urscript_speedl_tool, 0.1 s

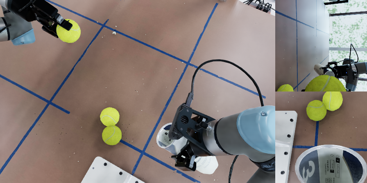R 117 627 63, -31 95 0, 39 13 91, 75. L -201 525 377, 85 27 -46, 23 -96 -13, 65. Camera 771, 0 94 34, 100 0 0

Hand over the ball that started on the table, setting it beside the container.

speedl(in_tool([0.055, 0.002, 0.006, -0.22, 1.09, -0.04]), a=5) # right
rq_move(151) # right
speedl(in_tool([0.000, 0.000, 0.000, 0.00, 0.00, 0.00]), a=5) # left
rq_move(179) # left
